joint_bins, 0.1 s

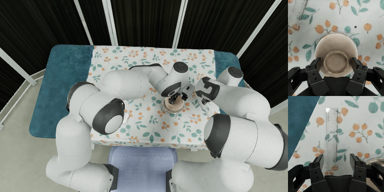R joints -18 4 2 -142 5 146 80, 458 -376 117, 2 5 -100, -56 83 3, 53. L joints -14 29 -30 -111 15 138 26, 464 -180 111, -1 -8 -100, -85 53 -4, 63. Camera -21 -13 1144, 43 2 -90, 6 -100 0

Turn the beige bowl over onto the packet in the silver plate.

129 129 127 128 124 129 133 159 126 130 129 130 130 125 126 135
